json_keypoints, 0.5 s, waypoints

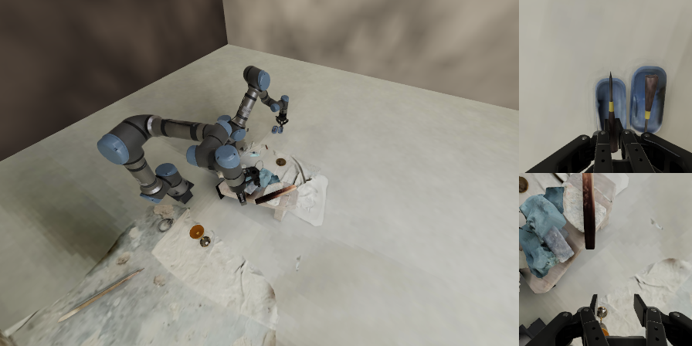R 588 -283 510, 6 7 -100, 77 -64 0, 53. L 288 834 53, -1 -1 -100, -96 -29 1, 12. Camera 865 -590 1245, -31 52 -80, 86 51 0
{"right": {"points": [581.0, -291.4, 629.1, 559.7, -259.8, 509.6, 616.0, -307.0, 509.6]}, "left": {"points": [288.3, 834.8, 173.0, 272.2, 829.3, 53.1, 303.1, 838.8, 52.9]}}

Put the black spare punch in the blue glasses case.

{"right": {"points": [581.0, -291.4, 629.0, 559.9, -260.0, 509.5, 615.8, -306.9, 509.5]}, "left": {"points": [288.1, 835.5, 160.9, 277.9, 832.0, 40.9, 297.3, 838.0, 40.8]}}
